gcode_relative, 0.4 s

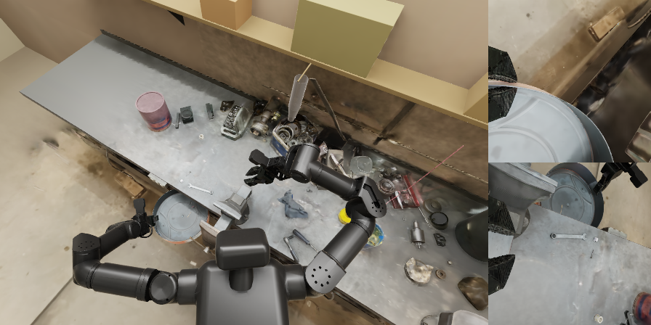R 447 -37 274, 23 58 -78, 93 -36 0, 25. L 392 497 -81, 43 8 -90, 18 -98 0, 4. Camera -48 -15 1302, 49 -1 -87, -4 -100 -1

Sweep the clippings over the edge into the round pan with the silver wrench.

T1 G91 G1 X-0.8 Y-0.1 Z-2.0 A-0.1 B0.3 C0.0 S24.8
T2 G91 G1 X-15.1 Y13.5 Z-0.1 A0.0 B0.0 C0.0 S0.0
